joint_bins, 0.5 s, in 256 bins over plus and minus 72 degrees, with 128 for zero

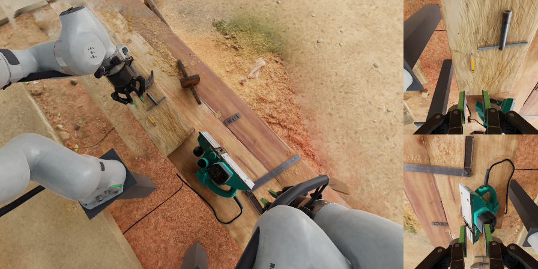R joints 3 -24 10 -143 23 121 92, 401 -149 297, 0 26 -97, -100 0 0, 28. L joints 23 -22 11 -159 -18 122 -44, 293 417 182, -1 -38 -92, 100 -2 0, 28. Camera 262 -10 878, 19 22 -96, 76 -64 0

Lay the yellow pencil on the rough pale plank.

128 128 128 128 128 128 128 82 129 128 127 128 128 128 129 83
